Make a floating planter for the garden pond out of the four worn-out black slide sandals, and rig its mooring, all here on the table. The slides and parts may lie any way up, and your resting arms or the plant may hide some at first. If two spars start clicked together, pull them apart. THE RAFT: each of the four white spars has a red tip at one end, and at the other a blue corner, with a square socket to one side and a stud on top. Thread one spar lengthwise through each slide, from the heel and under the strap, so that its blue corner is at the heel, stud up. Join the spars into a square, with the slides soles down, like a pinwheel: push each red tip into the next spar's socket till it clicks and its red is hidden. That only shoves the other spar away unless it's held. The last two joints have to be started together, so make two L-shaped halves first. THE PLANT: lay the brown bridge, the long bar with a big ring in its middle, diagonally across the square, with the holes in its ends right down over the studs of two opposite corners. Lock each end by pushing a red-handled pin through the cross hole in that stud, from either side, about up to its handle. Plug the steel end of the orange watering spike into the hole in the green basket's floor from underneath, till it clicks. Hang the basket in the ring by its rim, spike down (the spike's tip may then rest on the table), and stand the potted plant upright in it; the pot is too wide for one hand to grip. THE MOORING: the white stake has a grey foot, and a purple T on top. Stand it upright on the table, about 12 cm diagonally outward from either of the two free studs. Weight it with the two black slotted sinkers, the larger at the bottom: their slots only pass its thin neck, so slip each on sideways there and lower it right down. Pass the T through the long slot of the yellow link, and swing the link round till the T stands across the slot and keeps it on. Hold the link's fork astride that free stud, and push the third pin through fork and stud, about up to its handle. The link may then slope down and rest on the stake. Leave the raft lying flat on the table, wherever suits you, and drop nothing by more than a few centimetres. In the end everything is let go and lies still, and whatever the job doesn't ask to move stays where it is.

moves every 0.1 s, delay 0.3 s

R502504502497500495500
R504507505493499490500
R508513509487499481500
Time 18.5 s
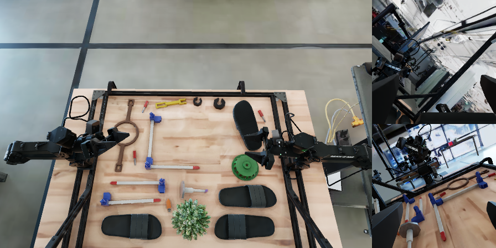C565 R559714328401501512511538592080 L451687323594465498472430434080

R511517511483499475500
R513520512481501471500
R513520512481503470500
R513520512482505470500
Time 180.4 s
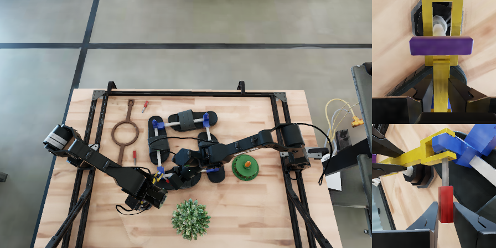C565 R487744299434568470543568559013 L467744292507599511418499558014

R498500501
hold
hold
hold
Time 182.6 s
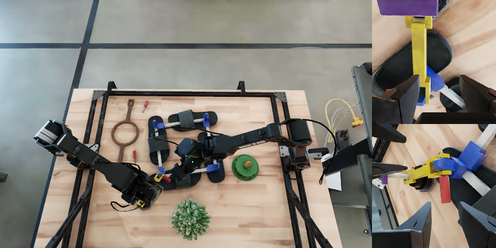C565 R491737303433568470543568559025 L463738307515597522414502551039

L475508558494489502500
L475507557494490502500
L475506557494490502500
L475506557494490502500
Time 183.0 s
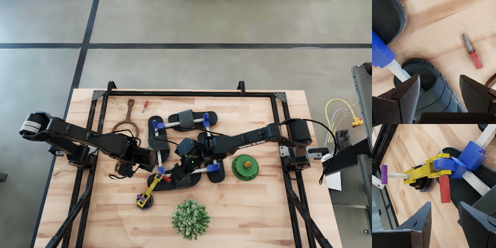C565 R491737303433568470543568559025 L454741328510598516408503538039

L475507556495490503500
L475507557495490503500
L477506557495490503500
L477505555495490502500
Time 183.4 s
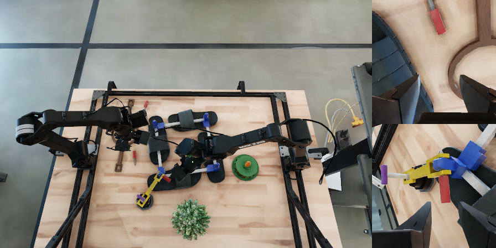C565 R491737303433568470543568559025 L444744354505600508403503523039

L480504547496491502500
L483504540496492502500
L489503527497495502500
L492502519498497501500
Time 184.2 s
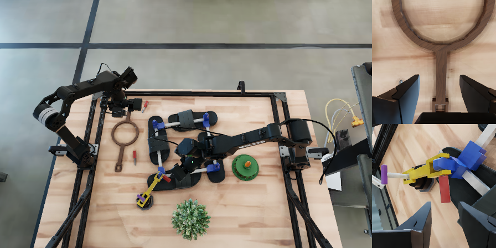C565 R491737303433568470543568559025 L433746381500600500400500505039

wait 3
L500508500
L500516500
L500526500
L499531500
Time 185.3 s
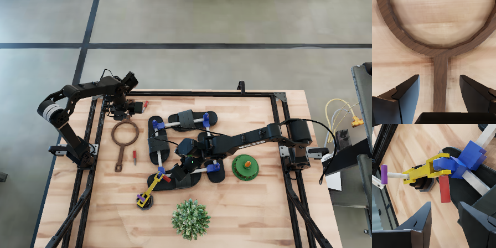C565 R491737303433568470543568559025 L433758381501600500400501506039

L500507499500500500461
L500502500500499500461
L500500500500499500474
L500500500500500500485
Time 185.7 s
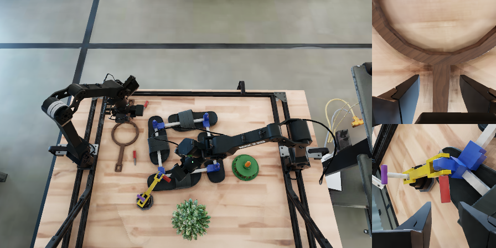C565 R491737303433568470543568559025 L433763381501600500400500506027

L500500501500500500485
L500500500500500500485
L500491500
L500483499
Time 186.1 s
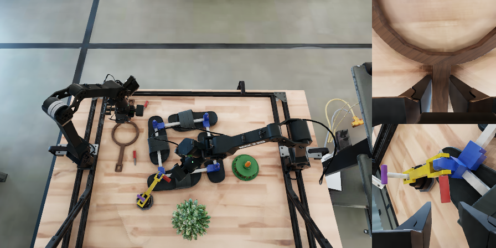C565 R491737303433568470543568559025 L433763381501600500400501505016

L500480500
L500483500
L500491500
L500497500
hold
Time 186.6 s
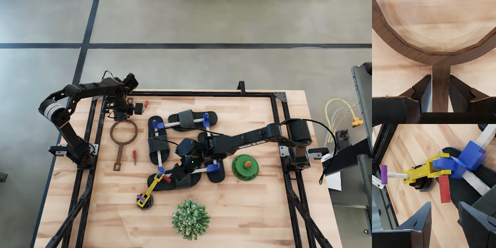C565 R491737303433568470543568559025 L432756381500600500400500505016

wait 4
R507497503502501499500 L504492498500498500490
R515491505503502498500 L509484496500496500490
R530483510505503495500 L516469492500492500490
R540477515506505493500 L520458488500488500490
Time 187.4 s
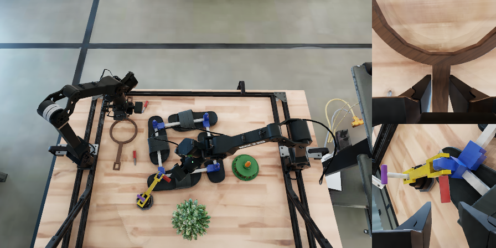C565 R493736304434569471544567559025 L434754381501600500400501504016

R547473518507506492500 L529453485500484500490
R549473518508506491500 L534455482500482500490
R550471518508506491500 L542466479500477499490
R549471518508506492500 L547477475499474499490
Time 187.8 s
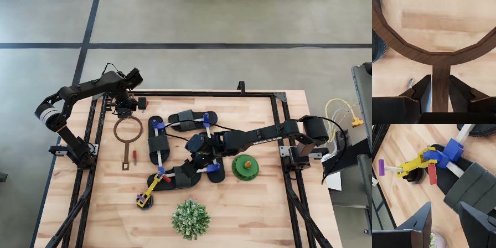C565 R506728308438576479552559562025 L441740376500600500401500489016

R543475515506505494500 L551490473499472500490
R537478512504504495500 L553498472500472500490
R529487502495502499500 L552506473500472500490
R523494495487501504500 L551510475499472499490
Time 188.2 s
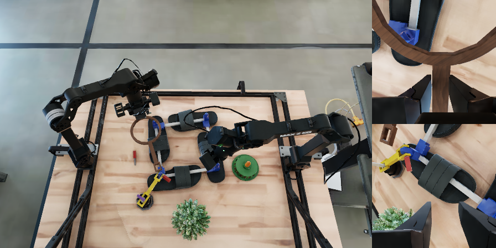C565 R526716315446584492562546563025 L460729367500600500410500457016

R520501490482500506500 L542512479499477499490
R519501488480499507500 L535513482500482500490
R515501490484499505500 L524511488500488500490
R510501493489499503500 L516508493500492500490
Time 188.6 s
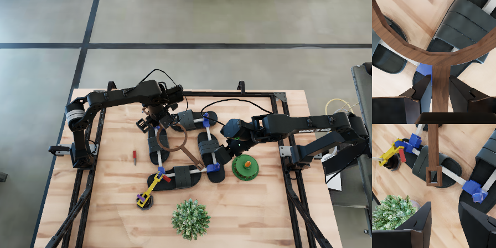C565 R536713314443581482562556555025 L479733357500600500432499427016

R505500497495500502500 L507504497500496500490
L502501499
hold
hold
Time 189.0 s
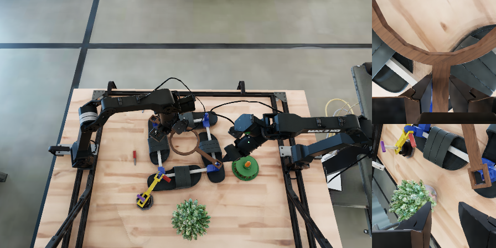C565 R540713311439573469559568545025 L486737353499600500442499419016

hold
L499504500
L499508500
L499510500
L500510501
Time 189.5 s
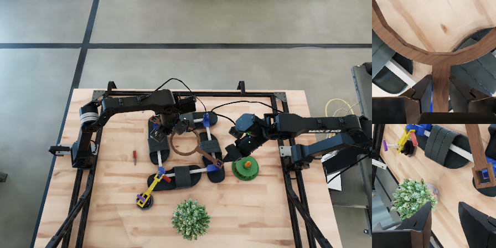C565 R540713311439573469558568544025 L486737353499600500442499419016

L500513501
L500514501
L500515500
L500514500
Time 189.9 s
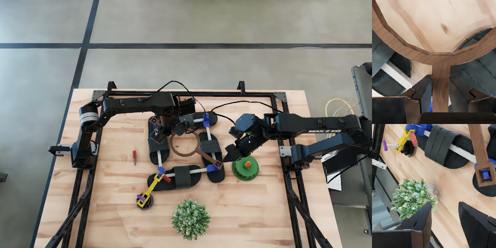C565 R540713311439573469558568544025 L486741353499600500442500419016

L500508500
L499503500
hold
hold
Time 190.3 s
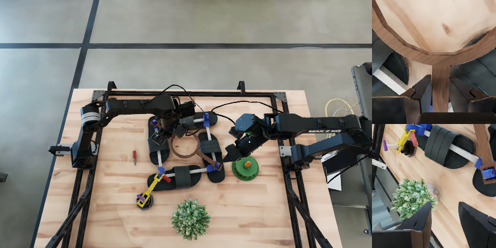C565 R540713311439573469558568544025 L486746353499600500442499419016

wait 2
L500500500500500500516
L500499500500500500516
L500500500500500500514
hold
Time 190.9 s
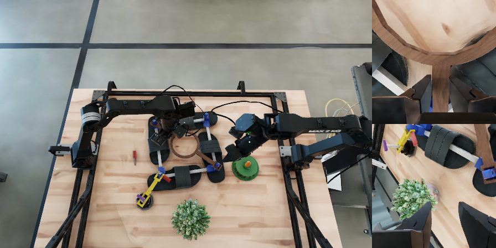C565 R540713311439573469558568544025 L486746353499600500442499419017

hold
hold
hold
L500490500
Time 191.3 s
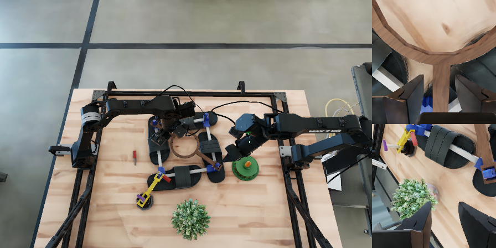C565 R540713311439573469558568544025 L486746353500600500442500419030

L499479500
L497475499499502499500
L493478498498504499500
L479493493495513496500
L466504489492521494500
L453513486489528491500
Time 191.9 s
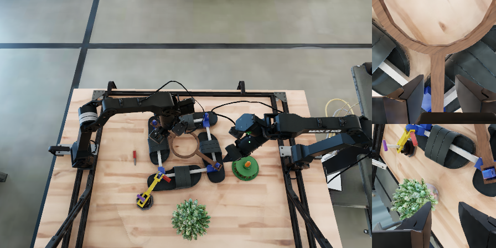C565 R540713311439573469558568544025 L484738353500600498440499420030

L448515484488531488500
L444516483489532486500
L445515482490532484500
L452512484492528485500
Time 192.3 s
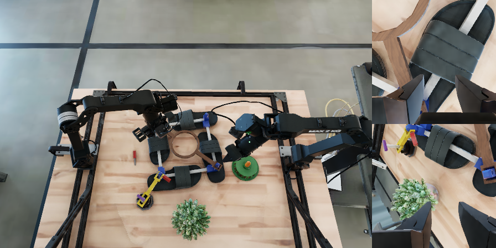C565 R540713311439573469558568544025 L467741348509598483416498446030

L459510487493524486500
L471507491495516490500
L480505494497510493500
L491502497499505496500
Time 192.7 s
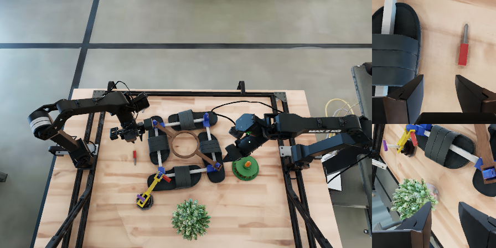C565 R540713311439573469558568544025 L447746342519592465403513481030

L498501499
hold
hold
hold
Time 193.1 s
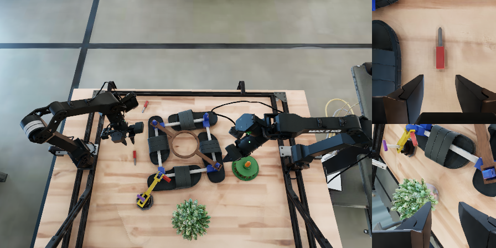C565 R540713311439573469558568544025 L442747341522589461402520491030

hold
L501507496
L503514494
L505522490500499501500
L507527488
L506524489
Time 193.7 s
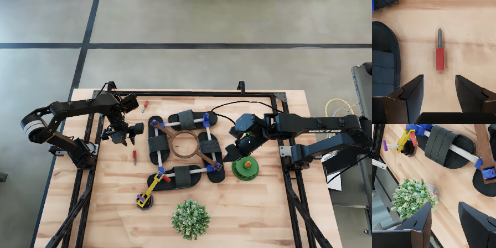C565 R540713311439573469558568544025 L443749339522589461402520491030

L504518492500499500500
L503513494
L503511495
L502506498500500500470
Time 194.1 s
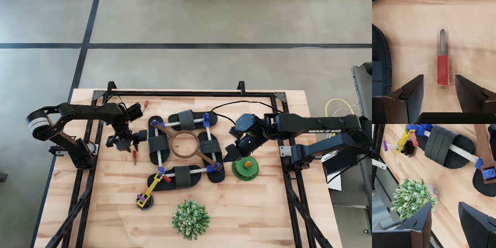C565 R540713311439573469558568544025 L445759335522590461402519490030

L501502499500500500470
L500500500500500500482
L500500500500500499488
L500500500500500500488
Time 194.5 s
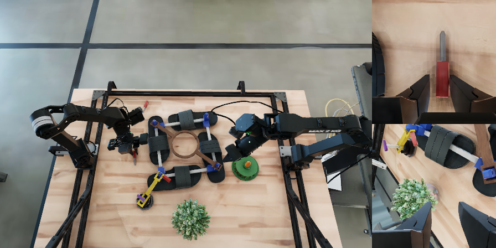C565 R540713311439573469558568544025 L446761334522590461402519489013

L500500500500500500488
L500491500
L500482500
L500480500
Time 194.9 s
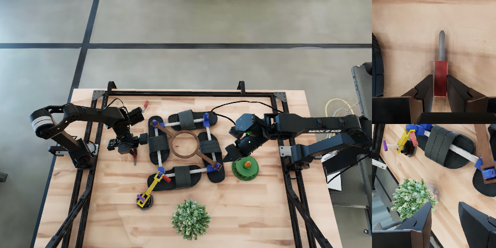C565 R540713311439573469558568544025 L446761334522589461403520489013

L500483500
L501490500
L501496501
hold
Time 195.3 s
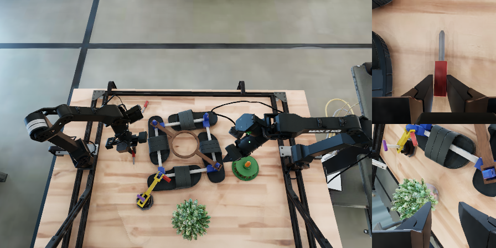C565 R540713311439573469558568544025 L445755334522589461402519489013

hold
hold
hold
R508500498503499499500 L507497497500494502490
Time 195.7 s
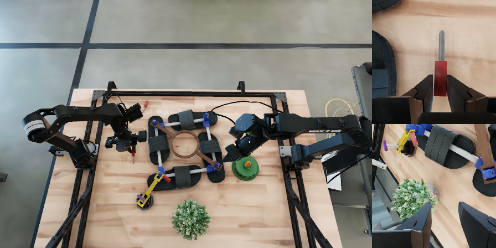C565 R540713311439573469558568544025 L445754334522589461402519489013

R516500497507498497500 L514493495500488503490
R530500495512497495500 L526488490500477505490
R540500494515496494500 L535484487501471507490
R540500494515496494500 L541481485500466507490
R535500495513496495500 L541480485500464506490
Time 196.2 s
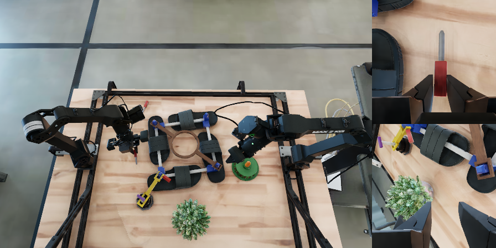C565 R546712310442577474559562551025 L451752332524591465404515475013

R525499496509497496500 L541481485499463505490
R517499497506498497500 L542482485499464504490
R508500499503499499500 L541486485498464502490
R502501500 L541488484498464501490
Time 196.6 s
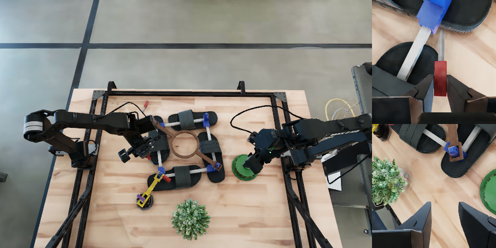C565 R561712308450585486560546565025 L467744325529593479427507432012

L541492484497464500490
L542493485497464498490
L541496485496464497490
L541497485496463496490
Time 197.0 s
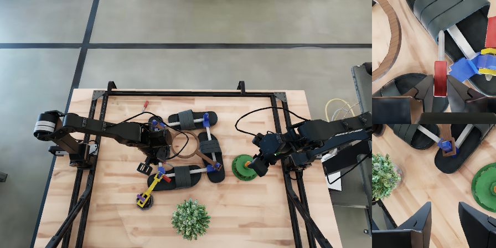C565 R562712307450586487560544567025 L484740319533594492469503405012

L541498485496464495490
L541499485496464494490
L541499485495465493490
L541498485494465492490
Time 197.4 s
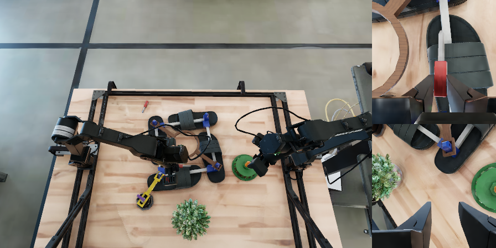C565 R562712307450586487560544567025 L500739312538592507519499402012

L540497485495467490490
L537497486495468490490
L530499489496474491490
L524501491496480493490
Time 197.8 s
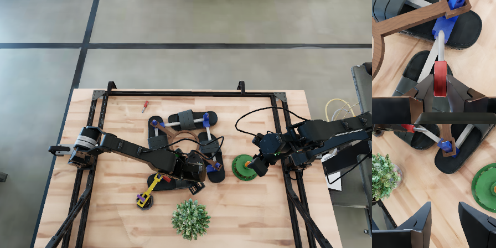C565 R562712307450586487560544567025 L518739306542588522566488426012

L514508495498489496490
L507513497499495498490
L502509500
L501504500
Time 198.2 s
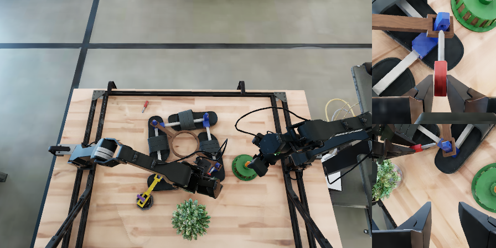C565 R562712307450586487560544567025 L526740302542586529580479444012

hold
hold
hold
hold
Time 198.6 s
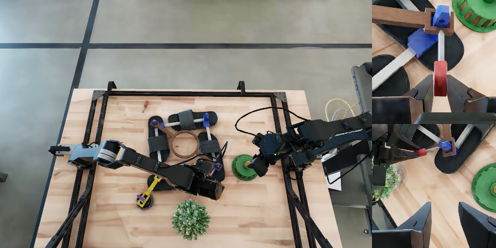C565 R562712307450586487560544567025 L527742302543586529580479444012

L502500503
L503500506501501500490
L504500507
L505500507
L505500507
